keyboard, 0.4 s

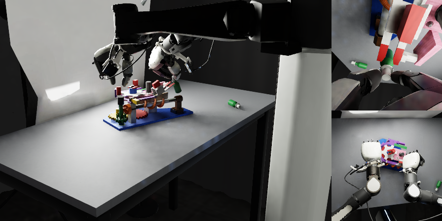R 30 344 1484, 43 83 36, -75 11 65, 12, tips -13 -91 78, -13 -52 82, -23 -74 14, -41 -74 7, -58 -73 -5. L -169 333 1347, 17 94 30, -87 0 50, 30, tips 11 -100 79, 13 -44 78, 18 -72 14, 35 -73 4, 53 -71 -3. Camera 492, 0 31 95, 100 0 0

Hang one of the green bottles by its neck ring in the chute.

R> a6 f5 s4 x12 L> z7
